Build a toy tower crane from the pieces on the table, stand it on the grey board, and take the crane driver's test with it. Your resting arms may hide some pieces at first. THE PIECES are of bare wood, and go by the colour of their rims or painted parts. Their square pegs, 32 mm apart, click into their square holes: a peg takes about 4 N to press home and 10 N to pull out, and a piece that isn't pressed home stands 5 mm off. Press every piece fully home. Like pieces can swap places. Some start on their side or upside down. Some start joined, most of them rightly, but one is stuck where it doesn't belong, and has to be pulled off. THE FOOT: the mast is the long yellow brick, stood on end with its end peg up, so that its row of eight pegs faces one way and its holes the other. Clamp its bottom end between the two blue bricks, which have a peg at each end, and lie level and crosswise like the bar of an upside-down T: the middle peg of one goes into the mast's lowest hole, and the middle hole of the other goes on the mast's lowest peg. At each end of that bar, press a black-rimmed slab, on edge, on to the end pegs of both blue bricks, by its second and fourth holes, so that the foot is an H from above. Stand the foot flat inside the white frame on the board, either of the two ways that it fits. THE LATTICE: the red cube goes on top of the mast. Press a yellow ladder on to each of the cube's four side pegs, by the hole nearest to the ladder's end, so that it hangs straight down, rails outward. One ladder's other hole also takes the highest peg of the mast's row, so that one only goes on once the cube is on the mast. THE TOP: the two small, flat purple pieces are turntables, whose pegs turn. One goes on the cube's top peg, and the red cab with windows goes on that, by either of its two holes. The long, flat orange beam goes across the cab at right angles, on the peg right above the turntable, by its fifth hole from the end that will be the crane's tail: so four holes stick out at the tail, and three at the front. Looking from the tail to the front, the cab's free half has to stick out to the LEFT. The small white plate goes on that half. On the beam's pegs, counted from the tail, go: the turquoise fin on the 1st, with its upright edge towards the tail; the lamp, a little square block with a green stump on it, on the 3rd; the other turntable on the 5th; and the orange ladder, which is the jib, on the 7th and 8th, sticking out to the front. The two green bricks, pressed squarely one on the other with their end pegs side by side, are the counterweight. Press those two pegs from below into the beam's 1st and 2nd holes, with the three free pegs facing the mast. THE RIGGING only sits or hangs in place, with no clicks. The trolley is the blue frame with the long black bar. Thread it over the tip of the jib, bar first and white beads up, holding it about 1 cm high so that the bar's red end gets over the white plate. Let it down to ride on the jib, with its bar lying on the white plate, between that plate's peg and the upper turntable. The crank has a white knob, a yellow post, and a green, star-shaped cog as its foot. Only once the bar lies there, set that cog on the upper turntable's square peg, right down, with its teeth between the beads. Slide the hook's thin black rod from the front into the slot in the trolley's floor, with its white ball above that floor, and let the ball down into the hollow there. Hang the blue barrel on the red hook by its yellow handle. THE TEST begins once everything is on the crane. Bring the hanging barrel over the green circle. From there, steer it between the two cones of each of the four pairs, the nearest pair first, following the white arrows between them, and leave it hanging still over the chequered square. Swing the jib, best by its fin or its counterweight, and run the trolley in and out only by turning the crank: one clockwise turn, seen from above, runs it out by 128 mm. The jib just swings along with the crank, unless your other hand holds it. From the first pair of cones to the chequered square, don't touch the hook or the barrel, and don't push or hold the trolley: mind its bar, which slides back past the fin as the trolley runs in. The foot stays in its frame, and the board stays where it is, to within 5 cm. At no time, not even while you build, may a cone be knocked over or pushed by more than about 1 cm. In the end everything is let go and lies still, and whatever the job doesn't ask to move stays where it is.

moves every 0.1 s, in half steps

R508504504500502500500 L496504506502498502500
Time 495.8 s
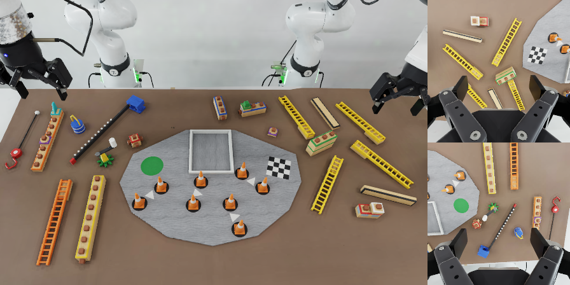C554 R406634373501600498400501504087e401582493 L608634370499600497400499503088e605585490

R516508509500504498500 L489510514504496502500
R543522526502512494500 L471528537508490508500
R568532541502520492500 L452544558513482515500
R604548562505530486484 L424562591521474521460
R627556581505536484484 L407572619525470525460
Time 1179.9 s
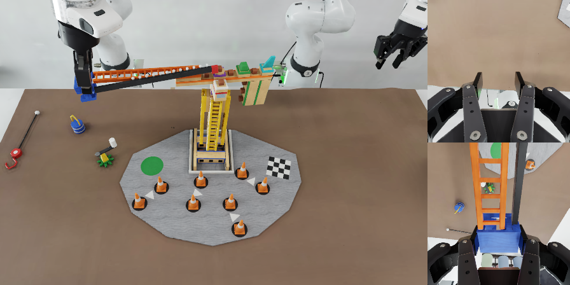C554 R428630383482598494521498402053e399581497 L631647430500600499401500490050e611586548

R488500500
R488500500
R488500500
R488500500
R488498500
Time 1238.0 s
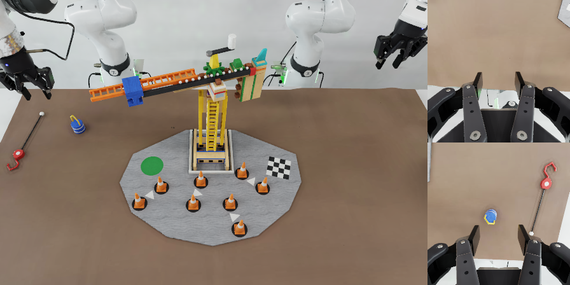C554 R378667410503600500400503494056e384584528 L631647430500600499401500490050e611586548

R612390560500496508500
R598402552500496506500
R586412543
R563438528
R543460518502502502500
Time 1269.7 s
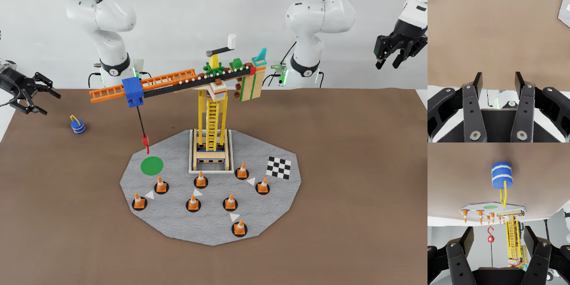C554 R371693425582549471537493593072e385582501 L631647430500600499401500490050e611586548

R443530584490544508500
R482550547492528506500
R511570520492516506500
R542582494494506506500
R557588476494502504500
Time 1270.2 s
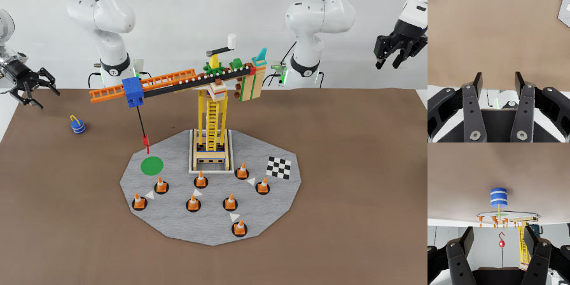C554 R365701433575550455553497585072e385582509 L631647430500600499401500490050e611586548

R561584468
R561580468
R551564474
R539548481
R526532489
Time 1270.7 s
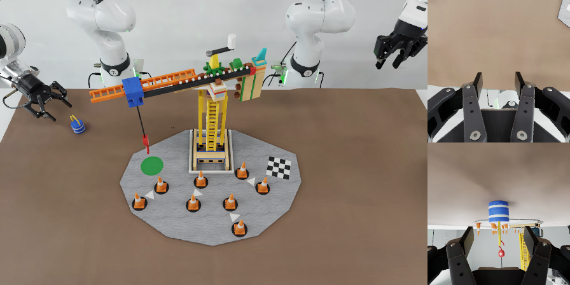C554 R373711428575550457551497586072e384582499 L631647430500600499401500490050e611586548

R518520493
R514514495496504502500
R514512495496504502500
R514512495496502504500
R514512499
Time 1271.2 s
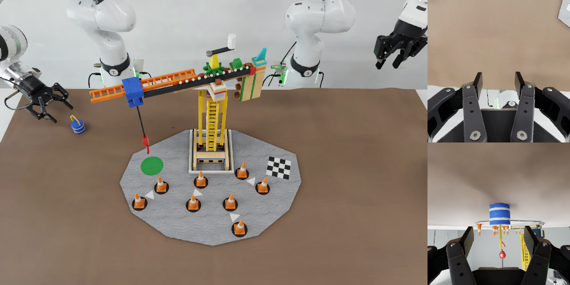C554 R374712428574550456552498585072e384583498 L631647430500600499401500490050e611586548

R512508498
R508502498
R504498498
R500496498
R498496498
R500496498
R500496500
R500496500
R500496500
R500496500
R500496500
R500496500
R500496500
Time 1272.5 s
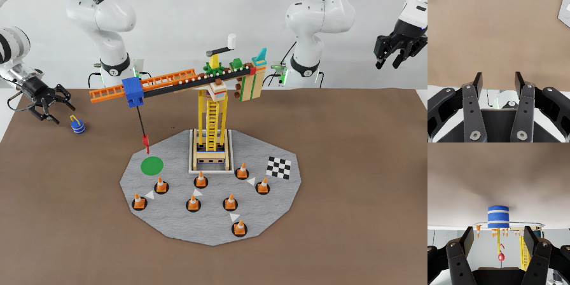C554 R375713427574550456552499585072e384583498 L631647430500600499401500490050e611586548

hold
hold
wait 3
R504504498
R510506496
R523516487
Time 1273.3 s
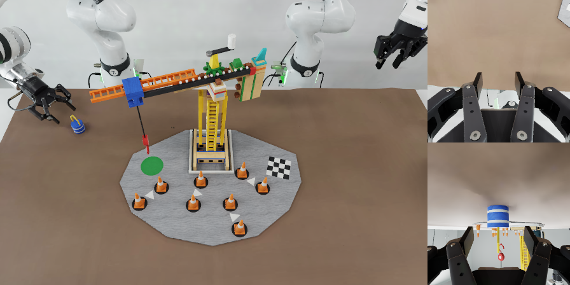C554 R376713427574550455552499585072e384583498 L631647430500600499401500490050e611586548

R533524479500502498500
R539528475
R539534477
R531536481
R525536483
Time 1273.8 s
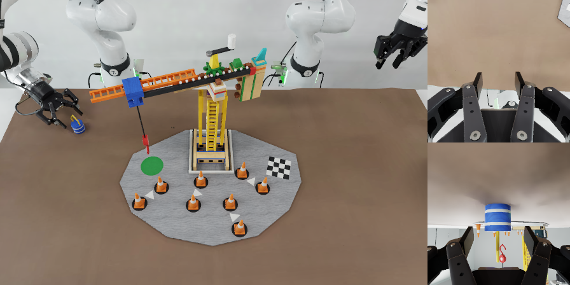C554 R383715423574549453554499584072e385583497 L631647430500600499401500490050e611586548

R514534489
R508532492
R502530496502498502487
R498526498502498502487
R498524498502498502480
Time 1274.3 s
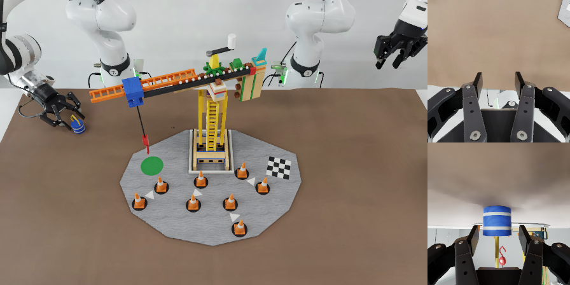C554 R385716422574549453554500584059e386583495 L631647430500600500401500490050e611586548

R498524498504498502492
R498522498502498500492
R498522498
R498518498
R496510496
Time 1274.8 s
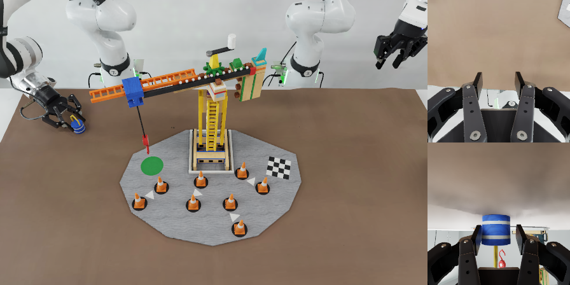C554 R385720423573550454553499585051e385583492 L631647430500600500401500490050e611586548

R496500494
R498494494
R498492498
R500492500
R502494502500500500493
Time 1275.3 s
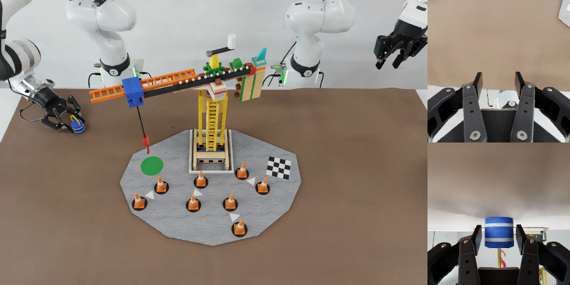C554 R384720422574550455552499585051e385584490 L631647430500600500401500490050e611586548

R500494502500500500493
R500496502500500500493
R500496502
R500496502
R500496502
R500496502
R500496502
R500496502
R500496502
R500496502
R500496502
R500496502
R500496502
R500496504
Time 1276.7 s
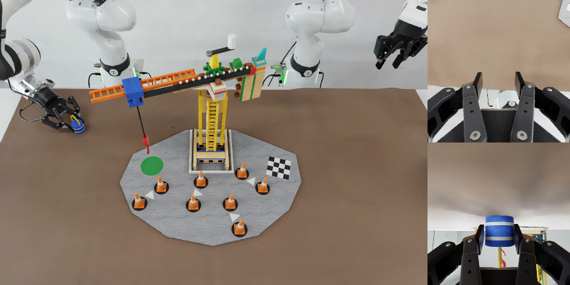C554 R384719422574550455552499585044e385584490 L631647430500600500401500490050e611586548

R500498504
hold
hold
hold
R502502502500502500492
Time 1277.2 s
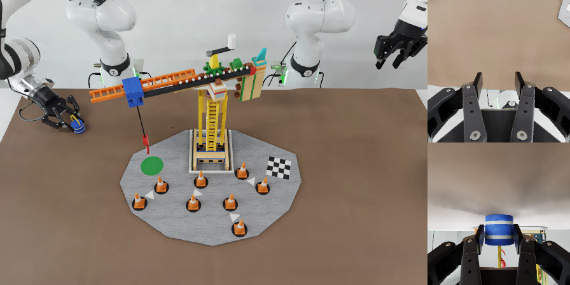C554 R384719422574550455552499585044e385584490 L631647430500600500401500490050e611586548

R502502502500502500492
R502500500500500500493
hold
hold
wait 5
R500502500500500500461
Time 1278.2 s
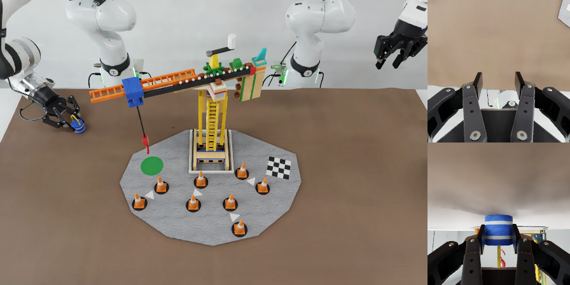C554 R384719422574549455552499585039e385584491 L631647430500600500401500490050e611586548

R500502500500500500461
R500502500500500500461
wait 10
R500496500
R500492500
R500476500
R500460498
R512440496502498502490
R522424495504494502490
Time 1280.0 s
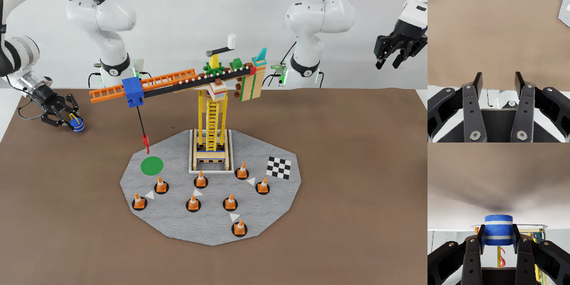C554 R384716422575550456552498586039e386583495 L631647430500600500401500490050e611586548

R558422488508484504490
R593426482514476507490
R633442475520462507490
R659456472526452507490
R673470471530446505490
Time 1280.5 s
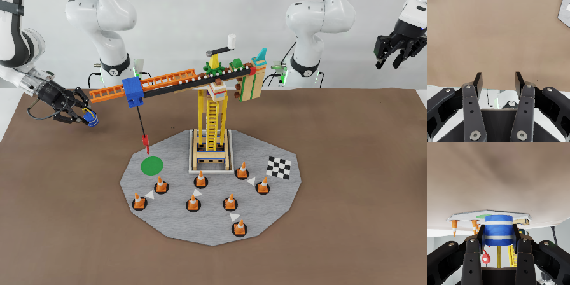C554 R404703418580555477534489593039e390581507 L631647430500600500401500490050e611586548

R673478467532442503490
R672480463532440497490
R666486460534440493490
R650502454532444491490
R636516447532448489490
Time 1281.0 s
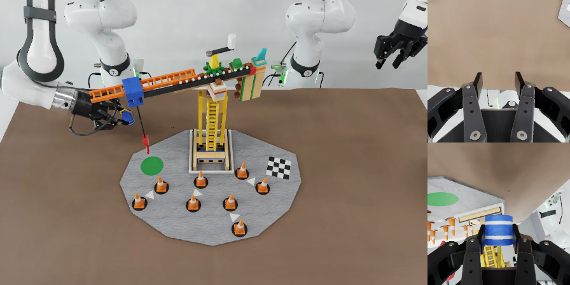C554 R438696413583553515500474596039e396582494 L631647430500600500401500490050e611586548

R608532438526458489490
R585540431522470491490
R557544428516482493490
R537542429510490492490
R524530441508496494490
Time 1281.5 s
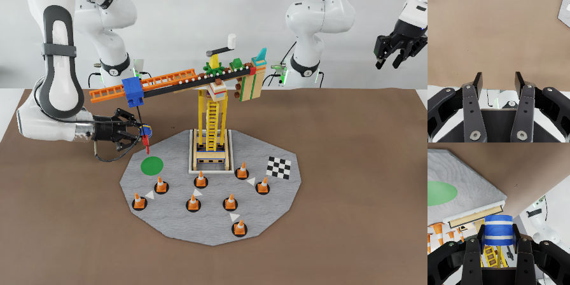C554 R450702403581549533484465592039e403589473 L631647430500600500401500490050e611586548

R518522451506498494490
R517512465504498494490
R517506475504498494490
R515502483504498494490
R515502487504500494490
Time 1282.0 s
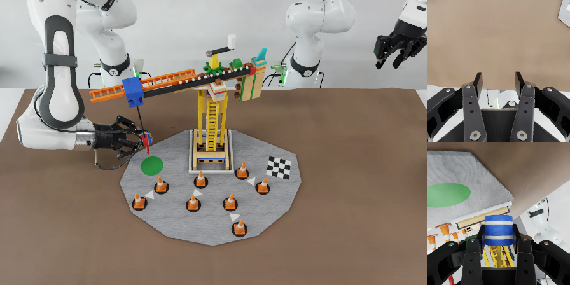C554 R451704399581549533483465592039e404592467 L631647430500600500401500490050e611586548

R514502489504500494490
R514504491504500494490
R514504491504500494490
R510506490504500496490
R506506492
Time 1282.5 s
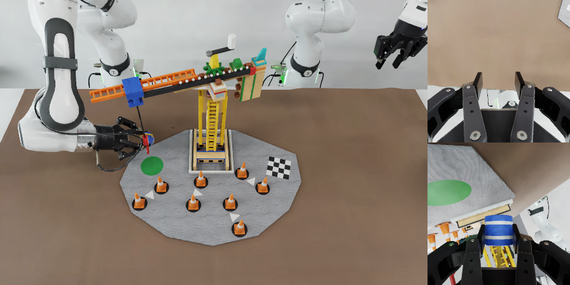C554 R453704398582547534483464592039e405593466 L631647430500600500401500490050e611586548

R502504494
hold
hold
R498494502
R498494502
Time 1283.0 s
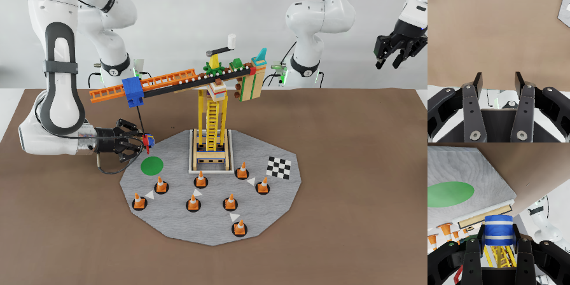C554 R453705398582546534482463591039e405594464 L631647430500600500401500490050e611586548

R500496504
R500496504
R500496504
R500496504
R500496504
R500496504
R500496504
R500496504
R500498504
R500498504
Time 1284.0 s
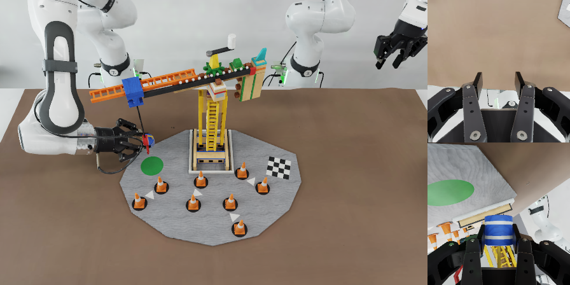C554 R453704397582546534482463591039e405594465 L631647430500600500401500490050e611586548

R500500504
R500502504
hold
hold
hold
